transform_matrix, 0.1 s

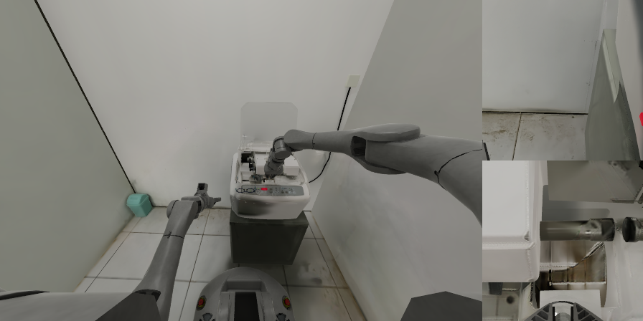R 599 -163 909, 50 -3 -87, -4 -100 1, 12. L 509 214 804, 75 -2 -66, -1 -100 2, 119. Base. Camera -115 25 1452, 86 0 -51, 0 -100 1
right matrix: 0.868 -0.037 0.495 0.599 -0.028 -0.999 -0.026 -0.163 0.496 0.008 -0.868 0.909; gripper: 0.012
left matrix: 0.656 -0.014 0.755 0.509 0.004 -1.000 -0.022 0.214 0.755 0.017 -0.656 0.804; gripper: 0.119
base: 0.000 0.000 0.000

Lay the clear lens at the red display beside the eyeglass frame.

right matrix: 0.869 -0.035 0.494 0.578 -0.026 -0.999 -0.024 -0.152 0.495 0.008 -0.869 0.914; gripper: 0.006
left matrix: 0.656 -0.014 0.754 0.509 0.004 -1.000 -0.022 0.214 0.755 0.017 -0.656 0.804
